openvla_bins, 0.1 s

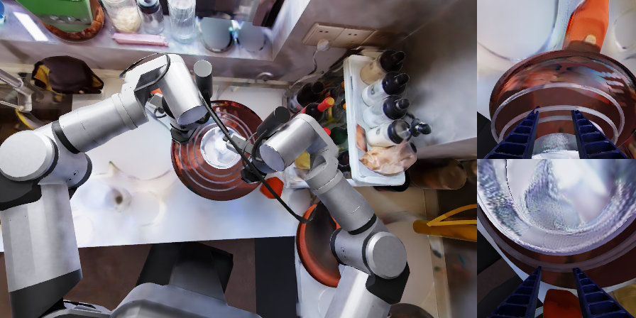R 29 33 765, -34 22 91, 50 -78 37, 45. L -135 -77 746, -12 18 98, 51 -83 21, 46. Camera 910, 18 -13 -97

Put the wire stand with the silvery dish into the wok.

129 127 129 128 128 128 110 129 127 129 127 128 128 112
